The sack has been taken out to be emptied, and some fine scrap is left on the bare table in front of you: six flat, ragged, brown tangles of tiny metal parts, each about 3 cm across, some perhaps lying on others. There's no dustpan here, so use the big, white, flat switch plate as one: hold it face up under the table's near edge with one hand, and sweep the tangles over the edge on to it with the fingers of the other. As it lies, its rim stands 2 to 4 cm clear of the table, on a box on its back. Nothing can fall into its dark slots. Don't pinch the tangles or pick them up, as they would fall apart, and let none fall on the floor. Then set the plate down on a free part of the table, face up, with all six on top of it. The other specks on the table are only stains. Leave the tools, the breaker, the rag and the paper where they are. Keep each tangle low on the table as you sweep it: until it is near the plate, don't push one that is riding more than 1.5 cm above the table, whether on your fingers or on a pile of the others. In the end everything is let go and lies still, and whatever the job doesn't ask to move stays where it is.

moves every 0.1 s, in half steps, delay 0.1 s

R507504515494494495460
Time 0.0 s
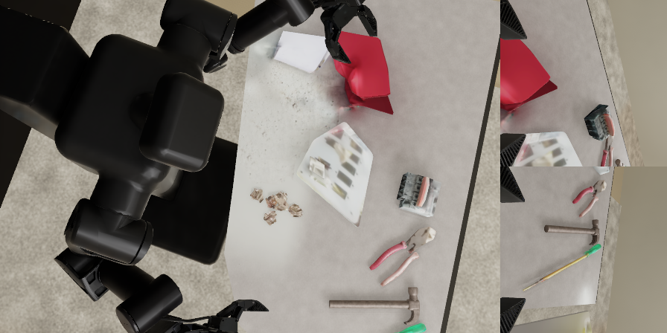C579 R516793201582557493493497400103e404784252 L581798381558560445431499427104e474790383

R513508527489488491460
R515522548484480490460
R516526558479476488460e428460516
R515532562479474488460e422452497
R510536560478474490468
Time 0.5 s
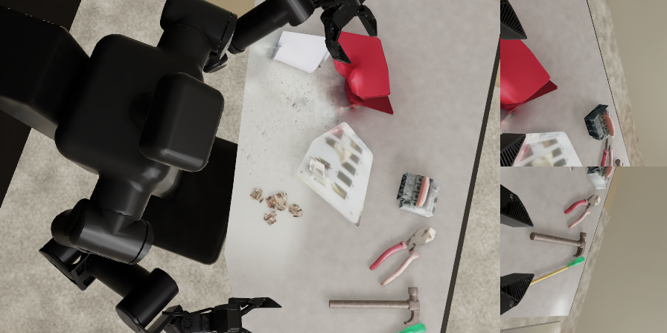C579 R522794211589545498509479403043e395779256 L581798381558560445431499427104e474790383

R514532558477474488482
R516530558477474486493e462466457
R517528555477472486500e468468439
R513530557477470488500
R516526552477474486500
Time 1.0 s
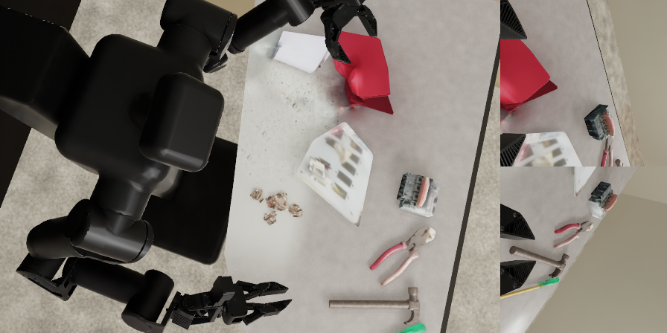C579 R527799225593533512527456414025e387772248 L581798381558560445431499427104e474790383

R518524551476474484500
R520520550476474484500e517502455
R519520548476474484500e523506453
R520518550476472484500
R521518548476472484500
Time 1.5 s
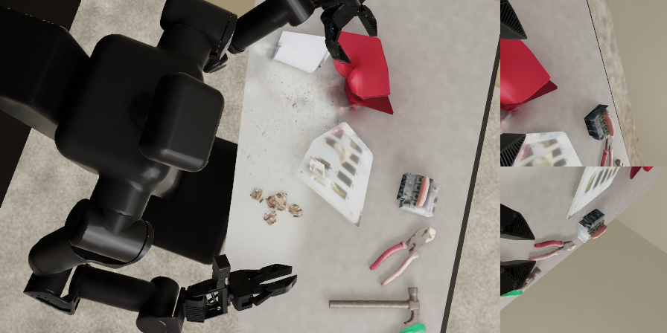C579 R531804238593524528536434434025e391773239 L581798381558560445431499427104e474790383

R522516545476474484500
R522514545476474484500
R521514548476474482500
R523514547476474482500
R524514549476472484500
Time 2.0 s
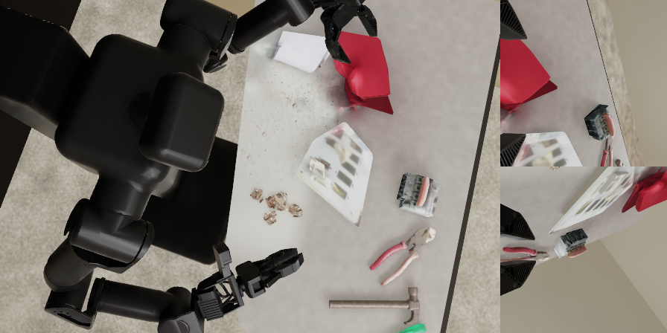C579 R536808251588518544538417459025e401777230 L581798381558560445431499427104e474790383

R524512549476472482500
R526512549476474482500
R524514549476474482500
R524512551476474482500
R526514551476474482500
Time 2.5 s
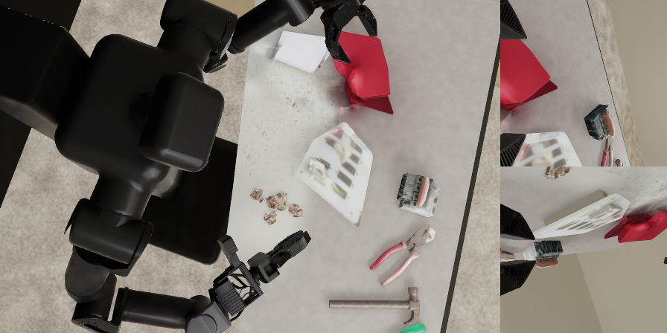C579 R541813264578518560531406488025e414780225 L581798381558560445431499427104e474790383

R518504530486484490500
R517502526489488491500
R514508531487486492500
R514506533489486491500
R514502525491488492500
